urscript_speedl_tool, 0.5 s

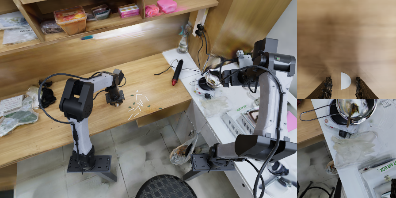R 373 549 442, 1 89 45, 100 -1 1, 94. L -192 844 502, -1 100 -1, 96 1 28, 27. Camera 857, 0 84 54, 100 0 0

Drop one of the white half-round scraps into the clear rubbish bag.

speedl(in_tool([0.000, 0.000, 0.000, 0.00, 0.00, 0.00]), a=5) # right
rq_move(0) # right
speedl(in_tool([0.000, -0.001, -0.008, -0.01, 0.01, -0.01]), a=5) # left
rq_move(239) # left
